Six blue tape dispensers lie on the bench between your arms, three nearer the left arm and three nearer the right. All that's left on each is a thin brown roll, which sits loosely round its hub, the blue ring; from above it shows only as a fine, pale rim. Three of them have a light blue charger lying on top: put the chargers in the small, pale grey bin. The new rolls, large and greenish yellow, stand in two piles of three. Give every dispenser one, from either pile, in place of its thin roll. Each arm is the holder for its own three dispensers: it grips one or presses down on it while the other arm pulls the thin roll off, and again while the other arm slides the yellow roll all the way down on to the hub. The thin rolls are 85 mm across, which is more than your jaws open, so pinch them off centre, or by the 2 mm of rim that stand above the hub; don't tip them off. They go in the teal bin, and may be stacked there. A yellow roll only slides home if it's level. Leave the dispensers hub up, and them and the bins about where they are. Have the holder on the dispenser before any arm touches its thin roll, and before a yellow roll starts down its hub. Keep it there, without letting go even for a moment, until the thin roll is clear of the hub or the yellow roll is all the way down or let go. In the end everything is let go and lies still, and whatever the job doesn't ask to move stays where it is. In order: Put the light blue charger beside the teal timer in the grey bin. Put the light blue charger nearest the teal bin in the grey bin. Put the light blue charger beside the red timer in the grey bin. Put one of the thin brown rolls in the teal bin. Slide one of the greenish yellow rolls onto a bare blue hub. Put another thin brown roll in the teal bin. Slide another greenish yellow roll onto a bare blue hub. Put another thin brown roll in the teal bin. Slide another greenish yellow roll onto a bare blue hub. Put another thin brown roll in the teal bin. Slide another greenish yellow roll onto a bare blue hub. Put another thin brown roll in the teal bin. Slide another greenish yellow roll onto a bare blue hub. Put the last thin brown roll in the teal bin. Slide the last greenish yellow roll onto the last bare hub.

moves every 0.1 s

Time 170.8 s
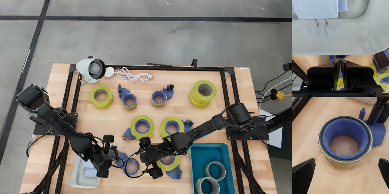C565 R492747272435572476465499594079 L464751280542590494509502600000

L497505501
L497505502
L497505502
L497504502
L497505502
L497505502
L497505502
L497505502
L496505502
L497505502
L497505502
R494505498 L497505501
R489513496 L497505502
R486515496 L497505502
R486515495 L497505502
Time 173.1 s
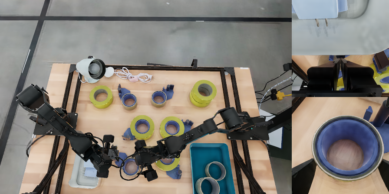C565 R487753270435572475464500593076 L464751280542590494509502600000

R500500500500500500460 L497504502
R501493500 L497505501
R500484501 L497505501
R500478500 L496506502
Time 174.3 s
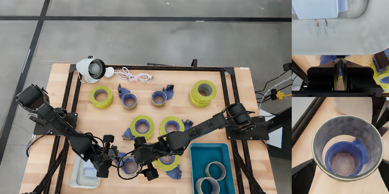C565 R487737270435572476464500593076 L464751280542590494509502600000

L496505502
L497505502
L497505501
L497505502
L497505502
L496505502
L497504501
L497505501
L497505501
L497505502
R509500507500498500490 L497505502
R518499516501495500490 L497505502
R526498520501493500490 L496505502
R530496519501492500490 L496505502
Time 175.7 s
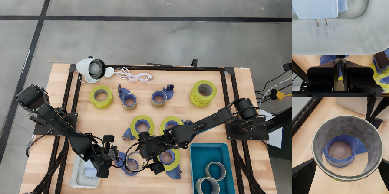C565 R495735276437572471458499591076 L464751280542590494509502600000

R529496517500493500490 L497506502
R530495514500493500490 L497505502
R533493513500492500490 L497505502
R533494512501492500490 L497505502
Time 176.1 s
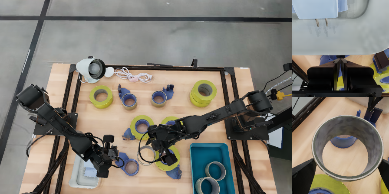C565 R507732281440572465449500586076 L464751280542590494509502600000

R533493510501492500490 L497505502
R534492508500492500490 L497504502
R534492507500493500490 L496505502
R534493506500493499490 L497505501
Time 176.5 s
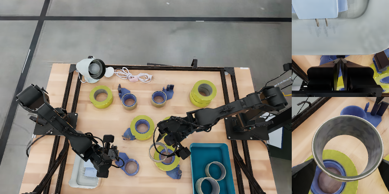C565 R521729284444572459441500580076 L464751280542590494509502600000

R536492504500492499490 L497505502
R534492503500492500490 L497505502
R534492502501493500490 L497505502
R536492500501493500490 L497505502
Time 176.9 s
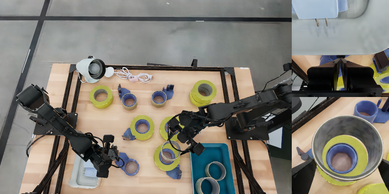C565 R535725286448572454433499574076 L464751280542590494509502600000

R535492499500493500490 L497505502
R535493498500492500490 L497505502
R535493497500492500490 L497505502
R535493496500493500490 L497505502
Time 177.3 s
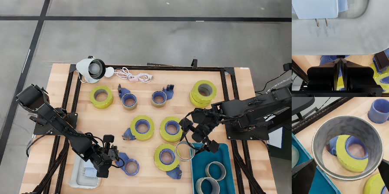C565 R549721285453572448425499566076 L464751280542590494509502600000

R535494494500493500490 L497505502
R535494492500492500490 L497504501
R534495492501492500490 L497505502
R534497490500493499490 L497505502
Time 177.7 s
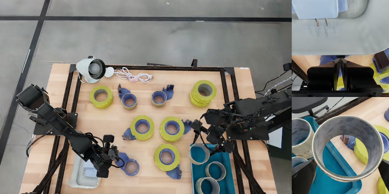C565 R563718281459572444419499558076 L464751280542590494509502600000

R536498488500493499490 L497505502
R534499489500493500490 L497504502
R533501486500493500490 L496505502
R532505485500493500490 L497505502
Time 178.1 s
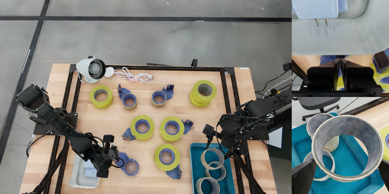C565 R577718276465571440413499549076 L464751280542590494509502600000

R531506484500493499490 L497505502
R526513484500493499490 L497504501
R524520482500492500490 L496506502
R516517487500494500490 L497504501
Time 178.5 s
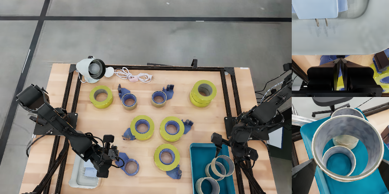C565 R587723270472572437408499540076 L464751280542590494509502600000

R508520493500496500490 L497505502
R502524496500497500490 L497505502
R501520497 L497505502
R500516498 L497505502
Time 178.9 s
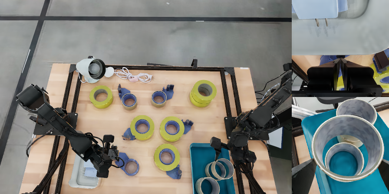C565 R589731268473572435407499537076 L464751280542590494509502600000

R500516499 L497505502
R499516499 L497504502
R499510499 L496505502
R500509500 L497505502
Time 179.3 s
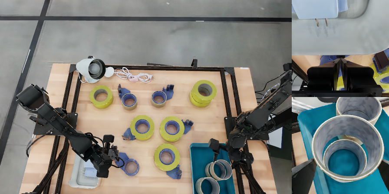C565 R589736268474572435407499537076 L464751280542590494509502600000

R500509500 L497505502
R500509500 L497505502
R500506500 L497505502
R500506500 L497505502
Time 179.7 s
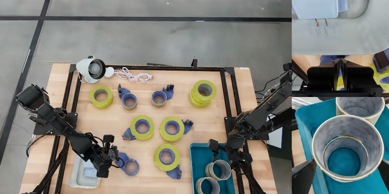C565 R588739268474572435407499537076 L464751280542590494509502600000

R499506500 L497505502
R499506500 L497505502
R500505500 L496505501
R500503500 L497505502
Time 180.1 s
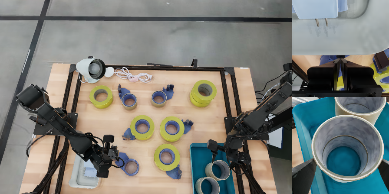C565 R588740268473572435407499537076 L464751280542590494509502600000

L497505502
L496505501
L497504501
L497505502
L497505502
L497505502
L497505502
L497505502
L497505502
L496505501
L496505502
L497505502
R500500500500500500514 L497505502
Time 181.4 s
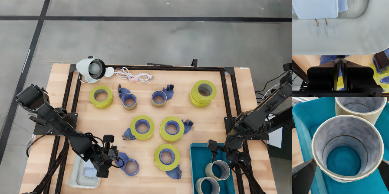C565 R588741268474572436407499537076 L464751280542590494509502600000

R501500500500500500505 L496505502
L497505502
L497505501
L497505502
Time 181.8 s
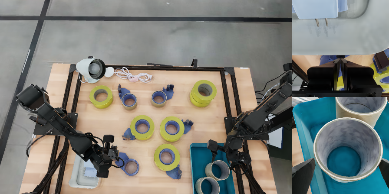C565 R588741268474572435407499537079 L464751280542590494509502600000

L497504502
R501490504 L497505502
R504480509 L497505501
R505469514500503500500 L497505502
R505466517500507500500 L497505502
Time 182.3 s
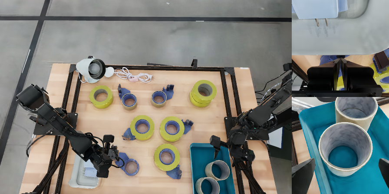C565 R590732272472572436408499539079 L464751280542590494509502600000

R504475525501514499469 L497505502
R502484532502519498469 L496505501
R500493537502520498479 L497505502
R498496538502520498495 L497505502
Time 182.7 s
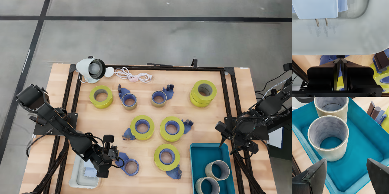C565 R589726284458574447421500561049 L464751280542590494509502600000

R499499538501520498500 L497505502
R499498537501520499500 L496505502
R500499522501512500500 L497504501
R499499522501512500500 L497505502
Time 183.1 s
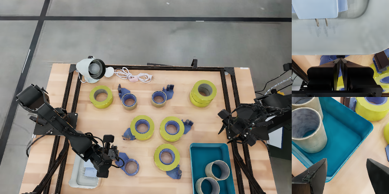C565 R588726297448575458437499578049 L464751280542590494509502600000

R499500530500516499500 L497505502
R499500523500512499500 L497505502
R499500523501512500500 L497505501
R500500531501516499500 L497505501
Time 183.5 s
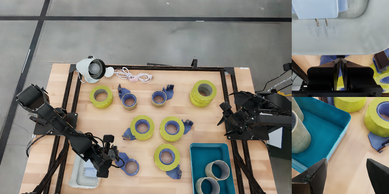C565 R588726308442576470454500589049 L464751280542590494509502600000

R500500523501512500500 L497505502
R499499523500511500500 L497505502
R499501531500517498500 L497505502
R500500523501512500500 L497504502
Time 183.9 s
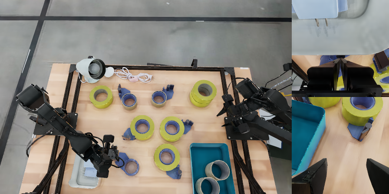C565 R587726318439577482471499596049 L464751280542590494509502600000

R500501522500511500500 L496504501
R500501531500516499500 L497505502
R500501538501520499500 L497505502
R500501538500521499500 L497505501
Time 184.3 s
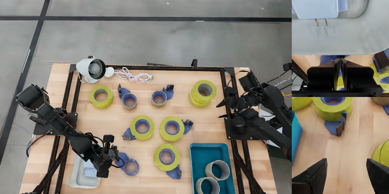C565 R586727331437577496493500600049 L464751280542590494509502600000

R500501539500520499500 L497505501
R500500539501520499500 L497505502
R500500539501520499500 L497504501
R500500538501521499500 L497504502
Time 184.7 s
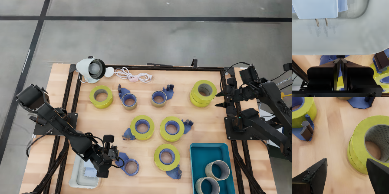C565 R586727347439578514521499598049 L464751280542590494509502600000

R500501538500521499500 L497504501
R500502538500521499500 L497505502
R500503538499520499500 L497505502
R501503536499519499500 L497505502
